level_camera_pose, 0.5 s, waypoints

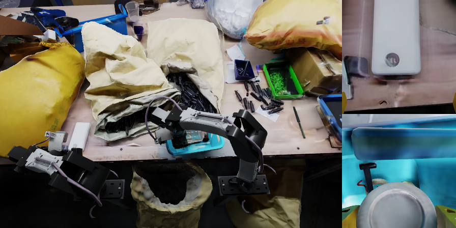R 21 850 371, 8 98 18, -22 -16 96, 61. L -465 836 301, 4 81 58, 100 0 -6, 93. Camera 926, -2 87 50, 100 2 0
R505712343508598518478484596061 L384709325504581558600500494093

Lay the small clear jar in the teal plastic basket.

R505713343508598518478484596076 L384709325504581558600500494094
